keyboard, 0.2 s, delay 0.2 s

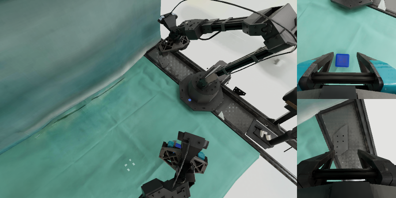R 103 613 590, -15 93 33, 91 0 42, 56. L 130 617 128, 23 71 66, 94 2 -34, 56. Camera 689, 0 89 47, 100 0 0

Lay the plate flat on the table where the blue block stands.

-
